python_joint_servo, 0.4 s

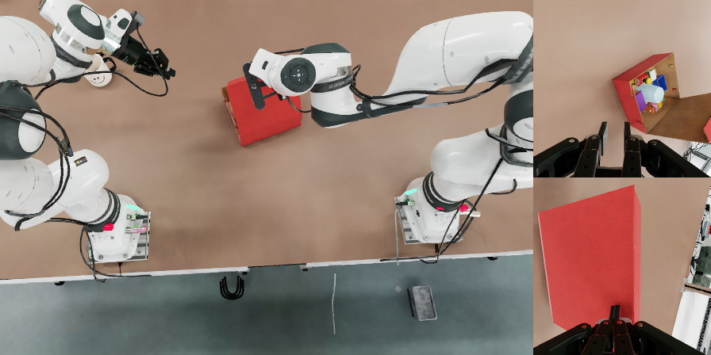R joints -11 -1 73 -130 -46 144 -10, 340 -27 263, 55 11 -83, 79 27 56, 0. L joints 29 -13 -41 -145 -58 120 32, 402 302 228, -8 -62 -78, -10 -78 62, 24. Camera -255 16 1139, 31 0 -95, -6 -100 -1
right.servo_j([-0.194, -0.010, 1.270, -2.265, -0.800, 2.505, -0.176])
right.gripper.move(0.000)
left.servo_j([0.510, -0.235, -0.723, -2.527, -1.007, 2.089, 0.567])
left.gripper.move(0.024)

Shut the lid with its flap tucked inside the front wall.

right.servo_j([-0.038, 0.490, 1.118, -1.958, -0.848, 2.258, -0.349])
left.gripper.move(0.023)
